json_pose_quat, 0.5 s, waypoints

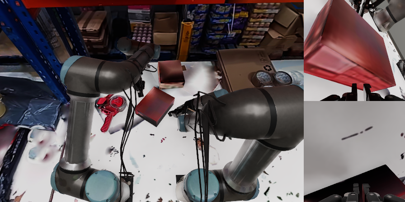R 387 -109 54, 13 70 -71, -73 55 40, 9. L 515 60 55, -82 -18 -54, -56 42 72, 13. Camera -103 -7 950, 54 0 -84, -2 -100 -1
{"right": {"position": [0.387, -0.109, 0.054], "rotation": [0.209, -0.350, 0.855, 0.322], "gripper": 0.009}, "left": {"position": [0.515, 0.060, 0.055], "rotation": [0.443, 0.507, -0.715, -0.186], "gripper": 0.013}}

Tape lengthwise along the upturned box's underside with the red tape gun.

{"right": {"position": [0.379, -0.123, 0.076], "rotation": [0.162, -0.421, 0.812, 0.371], "gripper": 0.081}, "left": {"position": [0.531, 0.068, 0.081], "rotation": [0.362, 0.554, -0.724, -0.193], "gripper": 0.081}}
